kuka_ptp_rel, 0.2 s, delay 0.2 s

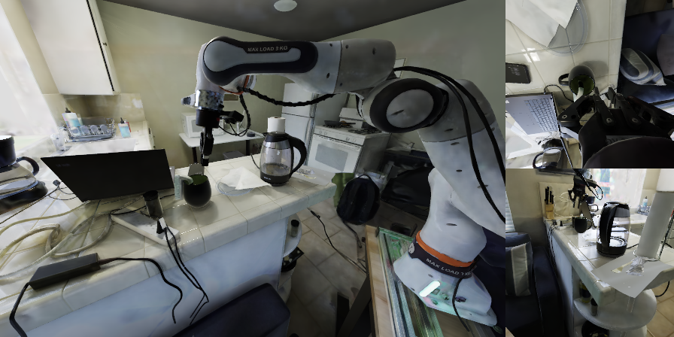R joints 14 38 -3 -56 16 96 -42, 718 218 192, -1 25 -97, -79 59 16, 28. Camera 321 586 407, 45 -79 -42, -86 -50 2

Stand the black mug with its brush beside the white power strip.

PTP_REL {A1 0.00, A2 -0.01, A3 0.01, A4 -0.05, A5 0.00, A6 0.02, A7 0.00}
